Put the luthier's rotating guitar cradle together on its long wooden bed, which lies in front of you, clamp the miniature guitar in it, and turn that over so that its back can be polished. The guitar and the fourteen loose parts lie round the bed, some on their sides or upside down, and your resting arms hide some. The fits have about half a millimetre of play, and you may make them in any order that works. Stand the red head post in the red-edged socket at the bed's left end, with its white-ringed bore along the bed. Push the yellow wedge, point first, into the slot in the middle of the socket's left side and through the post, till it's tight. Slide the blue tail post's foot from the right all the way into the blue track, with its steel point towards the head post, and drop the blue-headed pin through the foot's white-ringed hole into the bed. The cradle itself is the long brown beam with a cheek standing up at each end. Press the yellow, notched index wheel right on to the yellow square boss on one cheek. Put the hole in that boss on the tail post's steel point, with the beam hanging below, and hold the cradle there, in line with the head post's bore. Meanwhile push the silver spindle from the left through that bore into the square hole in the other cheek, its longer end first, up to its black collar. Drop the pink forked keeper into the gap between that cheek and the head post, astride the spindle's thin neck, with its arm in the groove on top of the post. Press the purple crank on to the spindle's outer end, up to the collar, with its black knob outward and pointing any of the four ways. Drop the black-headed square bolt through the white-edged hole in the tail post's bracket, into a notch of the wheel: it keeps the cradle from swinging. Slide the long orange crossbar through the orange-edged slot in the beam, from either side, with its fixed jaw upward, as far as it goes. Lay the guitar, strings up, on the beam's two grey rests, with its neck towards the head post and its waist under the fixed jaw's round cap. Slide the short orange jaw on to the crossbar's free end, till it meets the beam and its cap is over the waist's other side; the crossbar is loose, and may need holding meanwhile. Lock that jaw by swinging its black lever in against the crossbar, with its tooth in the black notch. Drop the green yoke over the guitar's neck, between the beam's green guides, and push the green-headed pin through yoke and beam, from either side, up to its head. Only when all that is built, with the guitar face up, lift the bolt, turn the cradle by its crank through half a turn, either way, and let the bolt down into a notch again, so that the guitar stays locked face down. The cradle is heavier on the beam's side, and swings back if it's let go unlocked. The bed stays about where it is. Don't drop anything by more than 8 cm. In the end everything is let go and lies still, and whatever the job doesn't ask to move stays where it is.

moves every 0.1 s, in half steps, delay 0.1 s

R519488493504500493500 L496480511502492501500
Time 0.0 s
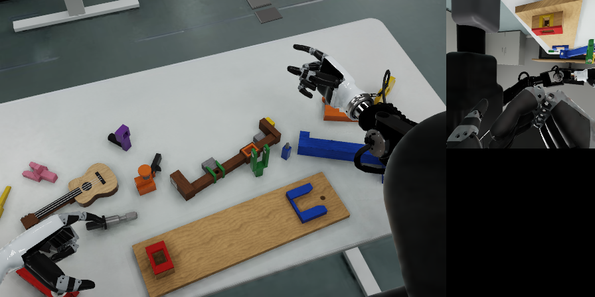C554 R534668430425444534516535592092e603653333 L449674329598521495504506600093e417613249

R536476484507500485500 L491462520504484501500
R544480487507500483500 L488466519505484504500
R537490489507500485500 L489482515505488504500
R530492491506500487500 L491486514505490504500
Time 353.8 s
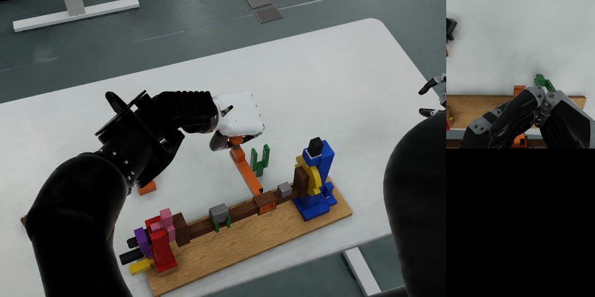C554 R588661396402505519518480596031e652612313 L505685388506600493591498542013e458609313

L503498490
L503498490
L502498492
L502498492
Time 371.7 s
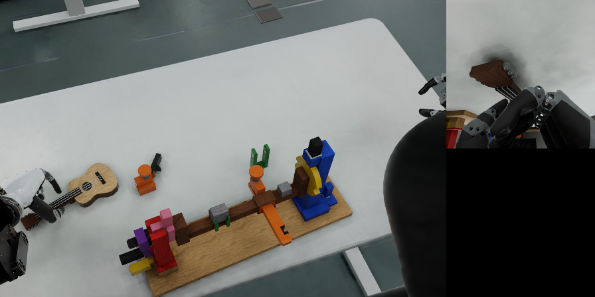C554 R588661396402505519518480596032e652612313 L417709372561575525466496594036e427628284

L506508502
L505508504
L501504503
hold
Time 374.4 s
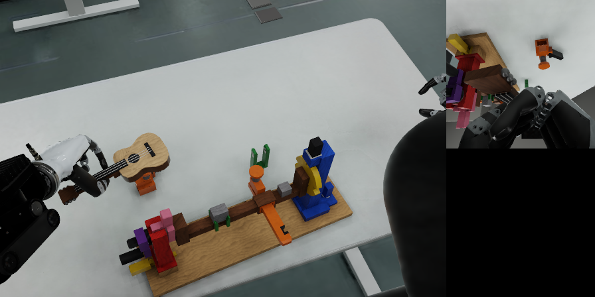C554 R588661396402505519518480596032e652612313 L449674366570569518476499597017e420605271

L526486498498502499490
L530486499499504497490
L530486499
L532488498499504497490
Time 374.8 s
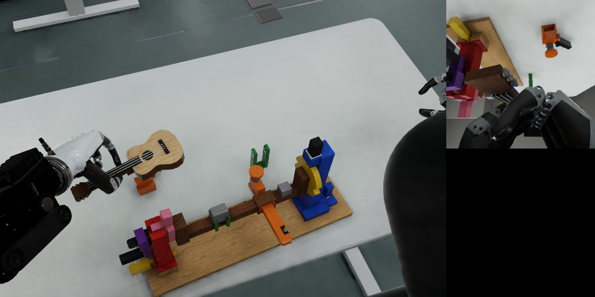C554 R588661396402505519518480596032e652612313 L455671365571568516477500597017e420604271

L532486498
L527490500498504499490
L527490500
L531490501499504497490
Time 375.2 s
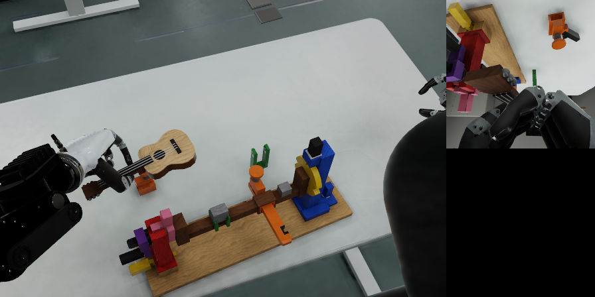C554 R588661396402505519518480596032e652612313 L460670364572568514479502598017e421603272

L534490500501506498490
L534490500
L534490500500504500490
L534490500499506497490
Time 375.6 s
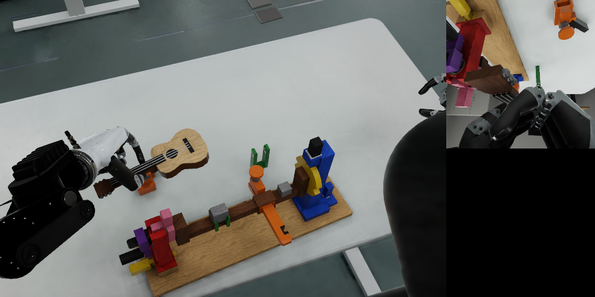C554 R588661396402505519518480596032e652612313 L466668364573567512481502598017e421603274

L534490500499506497490
L527492500
L530492499500504500490
L532492500500506500490
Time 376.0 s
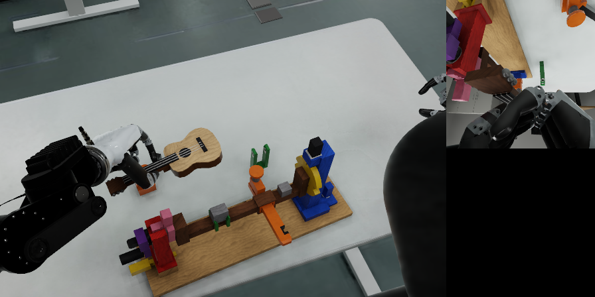C554 R588661396402505519518480596032e652612313 L471667364574567510484504599017e422602276

L536490499502506501490
L534492498500504500490
L534490498501506498490
L534490500502506501490
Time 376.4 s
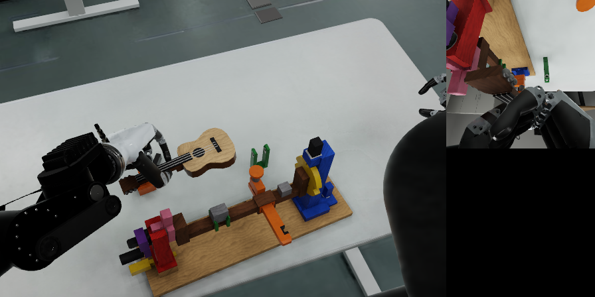C554 R588661396402505519518480596032e652612313 L477666364574567508486504599017e423602278

L534492500500506500490
L530492499
L527494494
L530494491502504501490
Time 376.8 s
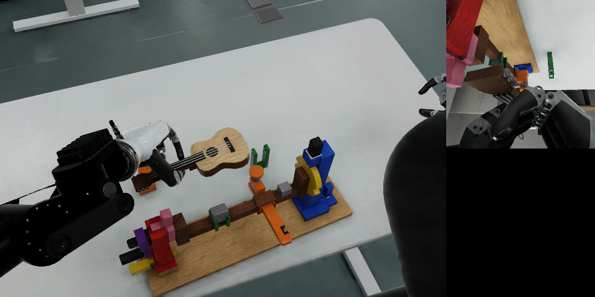C554 R588661396402505519518480596032e652612313 L482665363574567506489504599017e424602281

L531492489
L531492489501504503490
L531492487
L533492488502504501490e511478512
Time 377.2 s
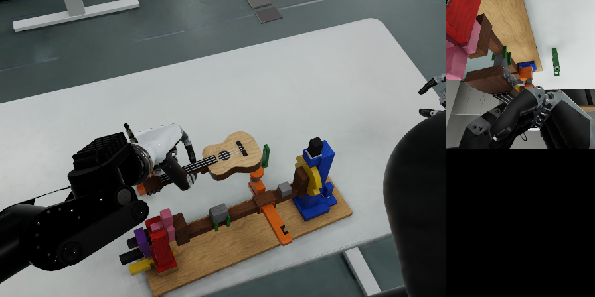C554 R588661396402505519518480596032e652612313 L487664361573568505490503599017e425601282

L531492489502504501490e513474512
L527486494504506501490
L526498491501504503490
L525508489
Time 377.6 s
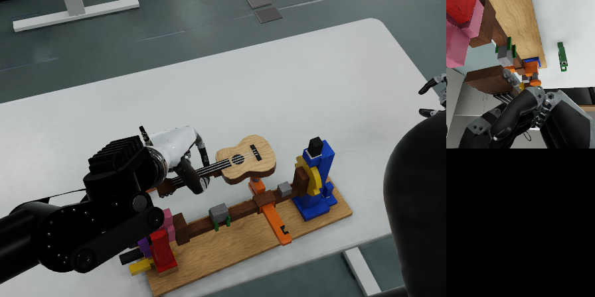C554 R588661396402505519518480596032e652612313 L492663358573569504492503600017e427597284

L530510486499502504490e519480521
L528512486e524474524
L535500490503502503490
L531504489501502504490
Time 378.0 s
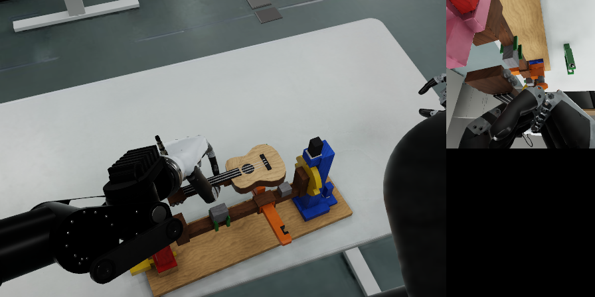C554 R588661396402505519518480596032e652612313 L497665356571570504491503600017e430595288

L530510486
L522508490e527472519
L515512492499500502490e527468519
L516502501
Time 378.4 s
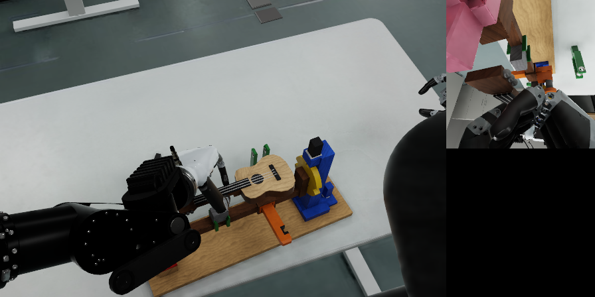C554 R588661396402505519518480596032e652612313 L500668354570571503491505599017e434593291

L513514498
L509516497e522486516
L508516496e526478517
L512504502501502503490
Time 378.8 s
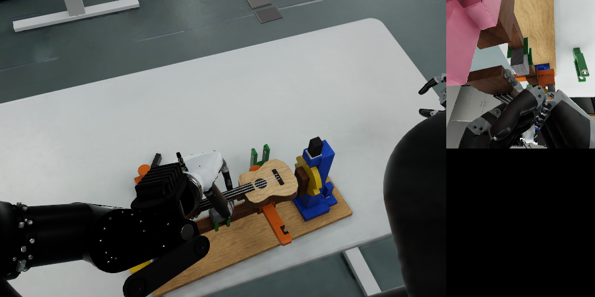C554 R588661396402505519518480596032e652612313 L502672353570572504491504599017e437590294

L510506501
L506508500
L504510499e520488510
L504510499e524484512
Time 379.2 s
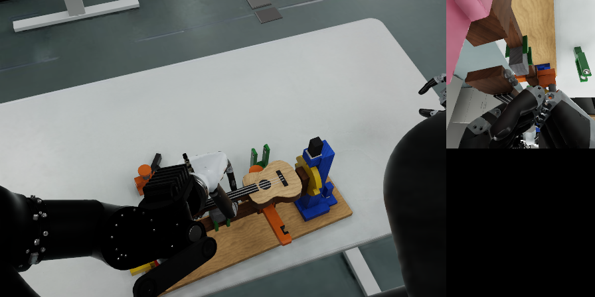C554 R588661396402505519518480596032e652612313 L503673353569572503491505599017e440589296

L510502503
L506506502502500501490
L504508499
L505510497e519494512
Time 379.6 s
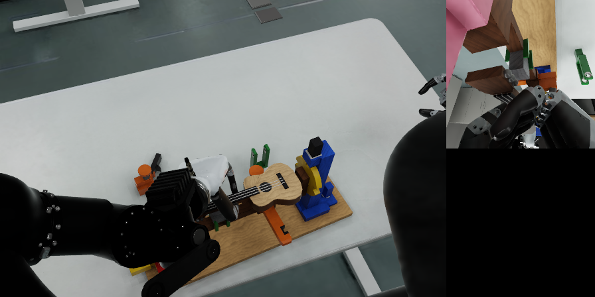C554 R588661396402505519518480596032e652612313 L504675353569572504490504599017e443588298

L505510497499500502490e521492513
L510504501
L508506501
L504508499
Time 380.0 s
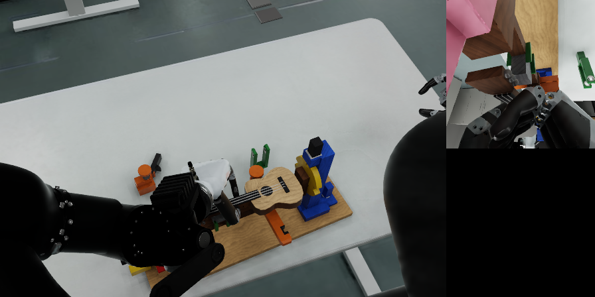C554 R588661396402505519518480596032e652612313 L504677352568573504490504599017e445587299

L503506499
hold
hold
hold
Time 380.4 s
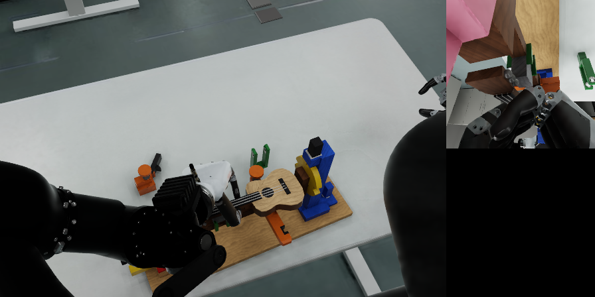C554 R588661396402505519518480596032e652612313 L505677352568573503490504599017e446588300

L499504502504498501490
L499508504506496500490
L503508497
L503508497501500498490
L501508498503498499490
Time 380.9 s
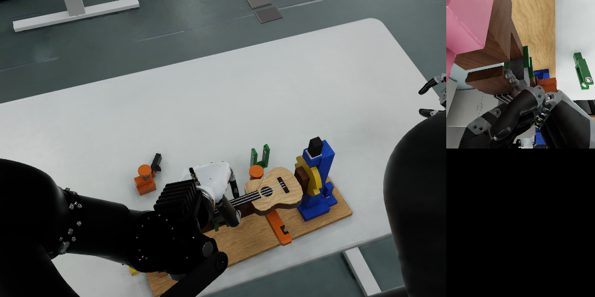C554 R588661396402505519518480596032e652612313 L504678353568573507488501599017e447589301

L501510498
L503510499
L502508501
L498504506
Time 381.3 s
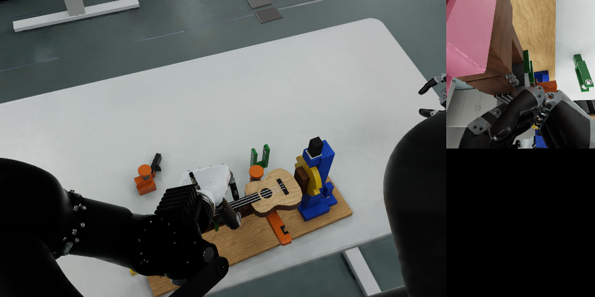C554 R588661396402505519518480596032e652612313 L504680353568572508487500599017e447590302

L498502508
L498500506
L496500505
L496500507
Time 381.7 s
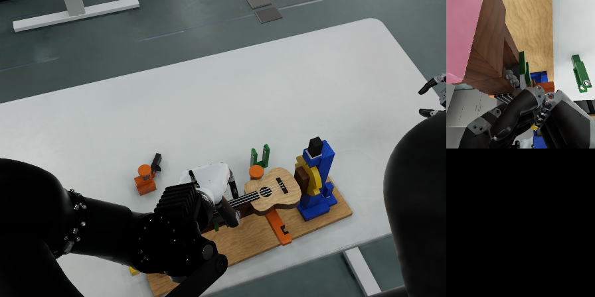C554 R588661396402505519518480596032e652612313 L504680354568572508488500599017e447591302

L496500507
L496500505
hold
hold
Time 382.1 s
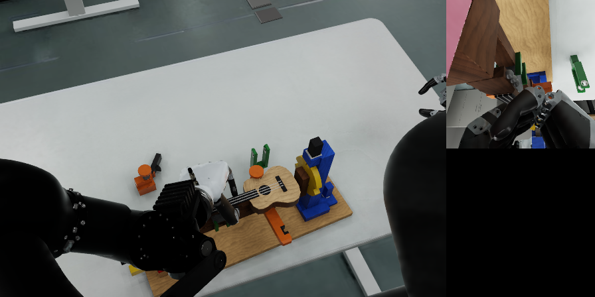C554 R588661396402505519518480596032e652612313 L504681355568572508488500599017e447591302

hold
L498500499500500500537
L498500499500500500537
L500500500500500500524
L500500500500500500506
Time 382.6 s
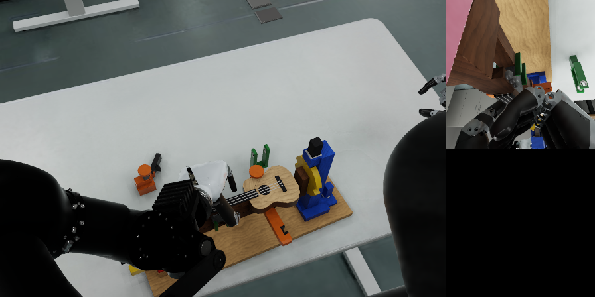C554 R588661396402505519518480596032e652612313 L503680355569572508488500599044e446591302

hold
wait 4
L486482510497500497500
L472464521491500495500
L467470531497496495500
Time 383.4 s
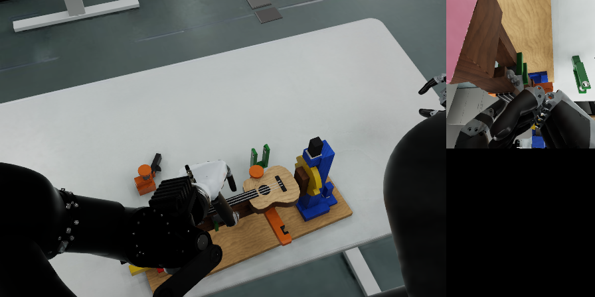C554 R588661396402505519518480596032e652612313 L502679355570572505489504599044e445590301

L471486531503496497500
L478500522
L478502522501496498500
L478502522
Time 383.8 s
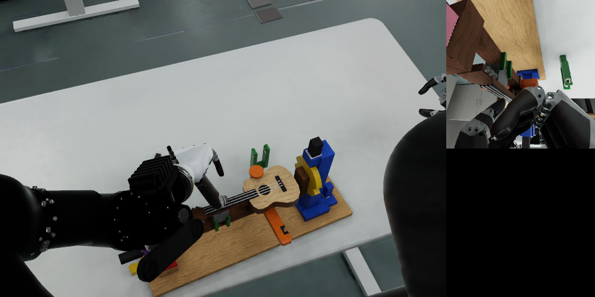C554 R588661396402505519518480596032e652612313 L497676361571570506487504599044e442589298

L476502522501496498500
L478502522
L476506516501494498500
L473508512501494498500
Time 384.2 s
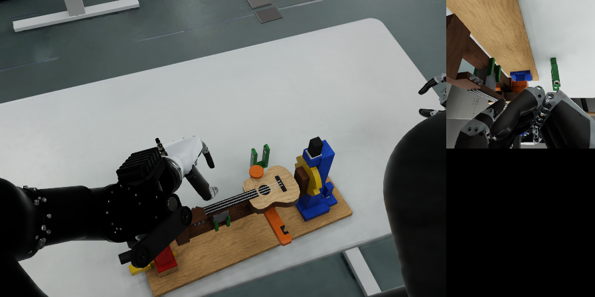C554 R588661396402505519518480596032e652612313 L493677365572569508485504599044e440591297

L471508512501494498500
L471508512500494500500
L472508510500494500500
L474508510500494500500
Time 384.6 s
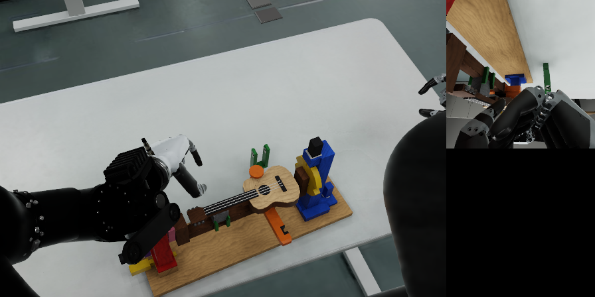C554 R588661396402505519518480596032e652612313 L488678367572569511481504598044e439592297

L472510510500492500500
L478508510
L478508510500496500500
L476510509500496500500
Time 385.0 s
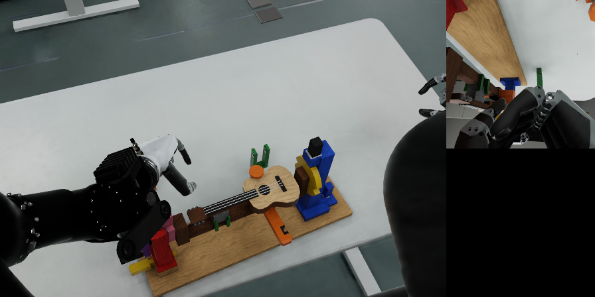C554 R588661396402505519518480596032e652612313 L483680369571569514477504597044e438594296

L472514508500494500500
L474514510500494500500
L474512510500494500500
L474514509500494500500
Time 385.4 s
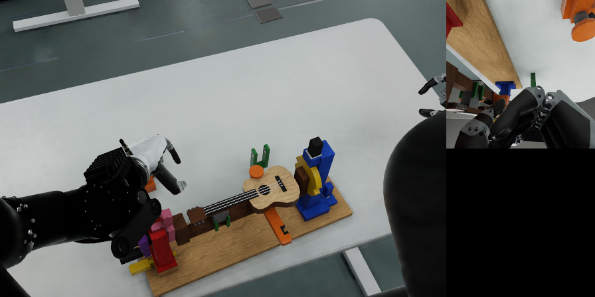C554 R588661396402505519518480596032e652612313 L478683371571569517474504596044e437596296

L474514509500494500500
L479510508
L476508509499496502500
L474508510499494502500
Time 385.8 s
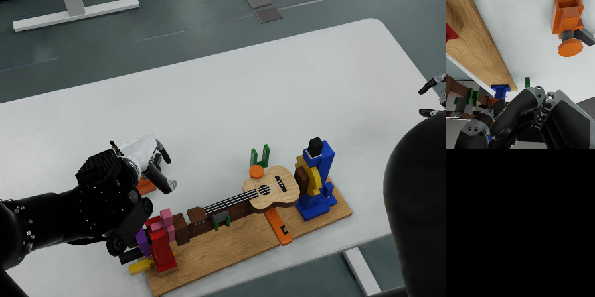C554 R588661396402505519518480596032e652612313 L474685373570569519471504596044e436598296

L474508510499494502500
L474508509499494502500
L474506510
L474506510499496502500
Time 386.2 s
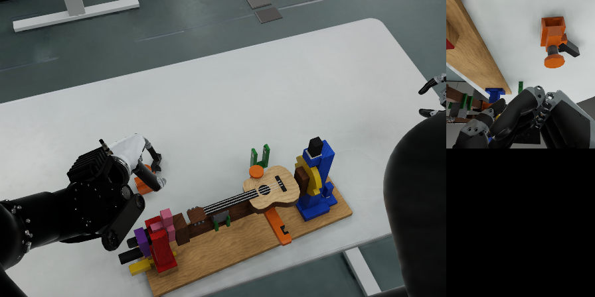C554 R588661396402505519518480596032e652612313 L468686375569570521467504594044e436599296

L472506510499494502500
L477506507e493512496
L481508507501496503500
L479510506501494503500
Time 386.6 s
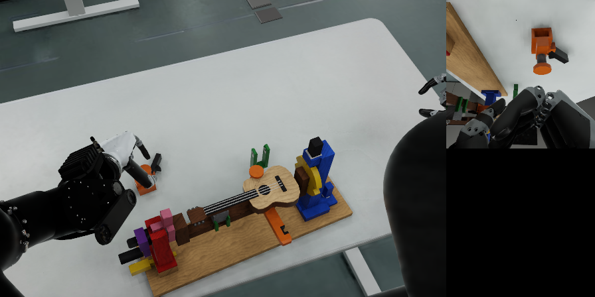C554 R588661396402505519518480596032e652612313 L464687377567570523465503594044e435600296

L483510507
L487508506502496501500
L490508505
L492508504
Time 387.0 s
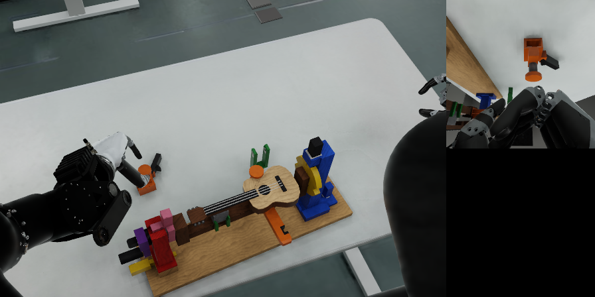C554 R588661396402505519518480596032e652612313 L460689378566571526462502592044e435602296

L494506505
L494506505500498500500
L494506505
L494506505501498503500
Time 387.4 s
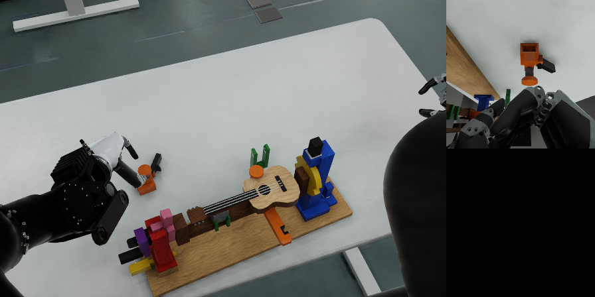C554 R588661396402505519518480596032e652612313 L458690379565571527461502592044e435603296

L494504505
L494504505
L494506505500498500500
L494506505
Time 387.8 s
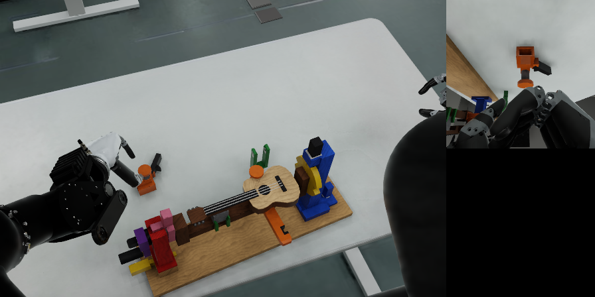C554 R588661396402505519518480596032e652612313 L456691380564571528460501591044e435604296

L494506505
L494504505502498501500
L494504505
L499504504
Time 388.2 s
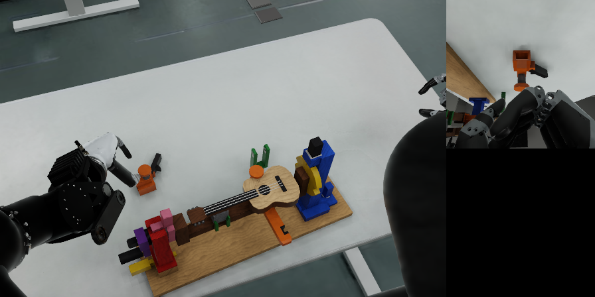C554 R588661396402505519518480596032e652612313 L455692381564571529458500591044e435605297

hold
hold
hold
hold
hold
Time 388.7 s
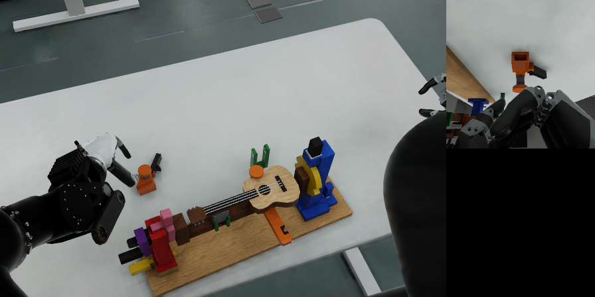C554 R588661396402505519518480596032e652612313 L455692381564571529458500591044e435605297

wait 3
L502502501
L504506501
L506508502
L506508502
L506508502
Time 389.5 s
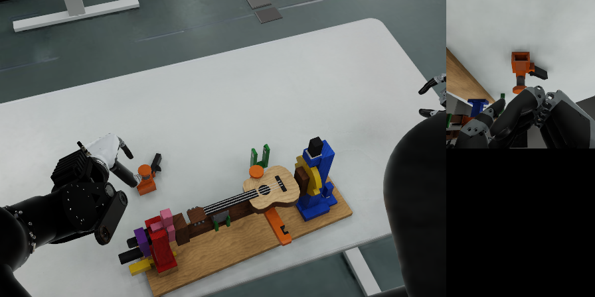C554 R588661396402505519518480596032e652612313 L456693381564571529458500591045e435606298

L503508503
L503508503
L506508502
L506510502
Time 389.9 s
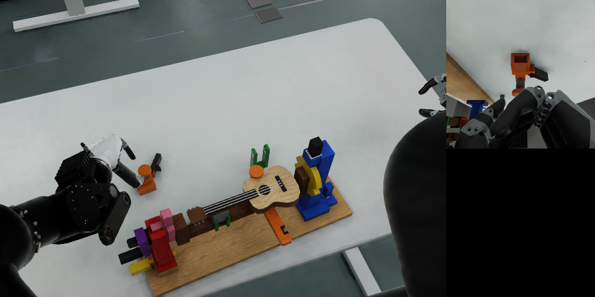C554 R588661396402505519518480596032e652612313 L456695382564571529458500591045e436607298

L504510501
L504508501
L505508504
L505508504
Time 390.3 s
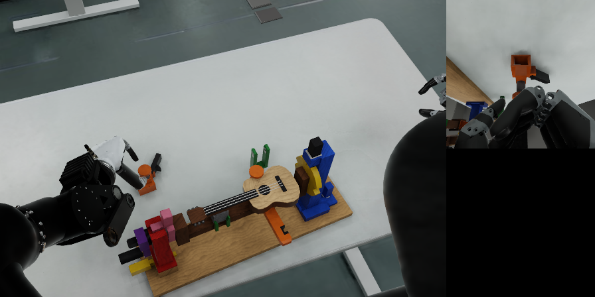C554 R588661396402505519518480596032e652612313 L457696382564571529458500591045e437609299

L506508502
L506508502
L505510504
L505510504
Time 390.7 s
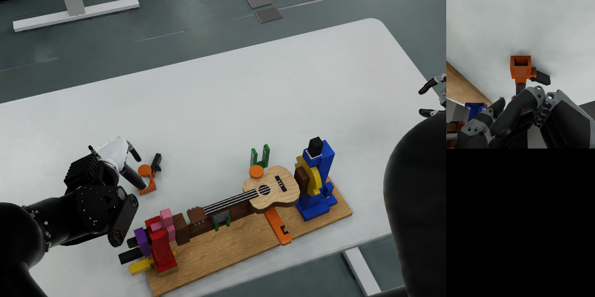C554 R588661396402505519518480596032e652612313 L459698383564571529458500591045e438610300

L504508501
L502504501
hold
hold
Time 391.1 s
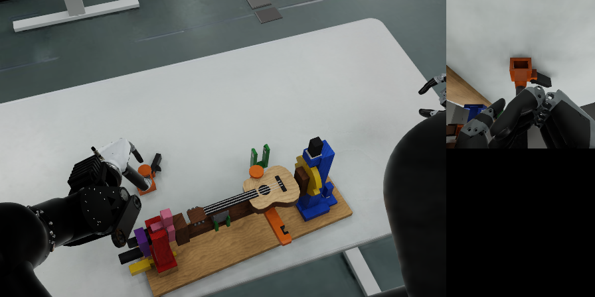C554 R588661396402505519518480596032e652612313 L459699383564571529458500591045e438611301

hold
L500500500500498500460
L500500500500498500460
L503500499500500500480
L503500499500500500480
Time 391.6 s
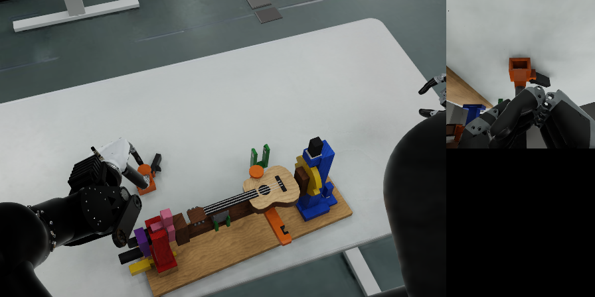C554 R588661396402505519518480596032e652612313 L459699383564571530458500591024e438611301

L501502498500500500480
L500500500
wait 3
R490498499498498499521 L503490497500504500490
R478498495496494499521 L506478494500508500490
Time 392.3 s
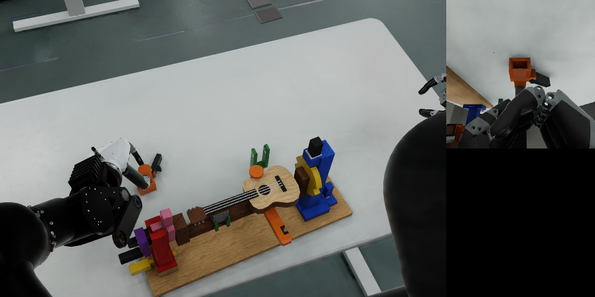C554 R588661396402506519518481596036e651612313 L460699383564571529458500591025e438611301

R473494493498490499511 L501468496500508500490
R472494495498490499500 L501466498502508501490
R482496498 L498478499
R480492498498494499500 L501482498502506501490
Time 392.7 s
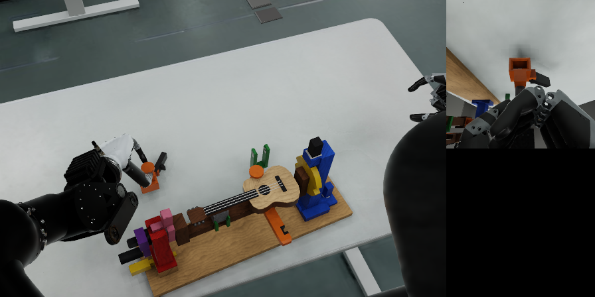C554 R583661395401507514512483598049e651612313 L461694382566571525464500593025e437607299

R475490494498490499500 L506482495501510498490
R470488495498488499500 L508478496501510498490
R472490495498490499500 L506478495503510499490
R471488497498490499500 L508476496503512499490
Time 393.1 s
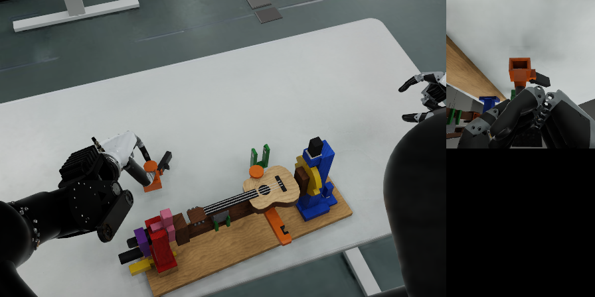C554 R579660394401508507506484599049e651612314 L464691380568570521471501596025e436605298

R470488495498488499500 L508478496501512498490
R470488495499488497500 L510476495503512499490
R471490497497490497500 L512476495504510499490
R470488497499490497500 L512476495503510499490
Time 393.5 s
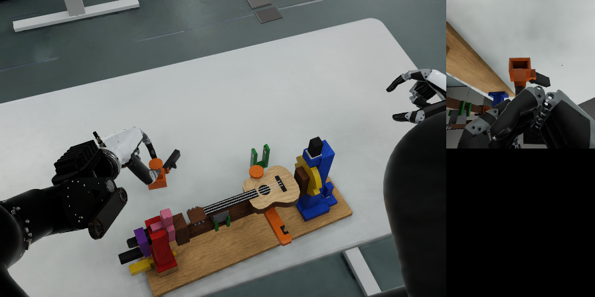C554 R573658393400510499498487599049e650612315 L467687379570570515480500598025e435602297

R470488495499488497500 L513476494503510499490
R470490495497488497500 L512474495505510497490
R471490497499490497500 L514474496505512497490
R480492498500492500500 L507482498503508499490
